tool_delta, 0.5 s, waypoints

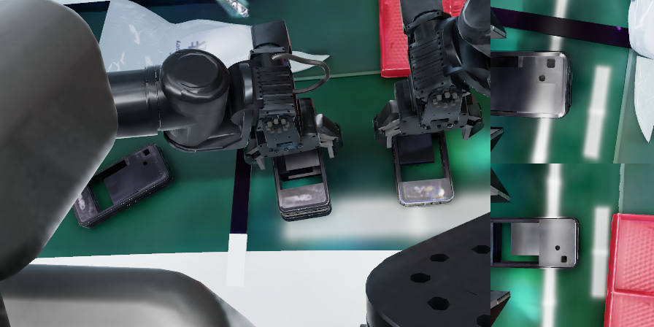R 77 813 356, 0 100 0, 100 0 2, 94. L -103 831 350, 0 100 0, 100 0 10, 94. Camera 879, -19 91 38, 98 21 0

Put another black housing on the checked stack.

R500493500500500500501 L501500499500500500467
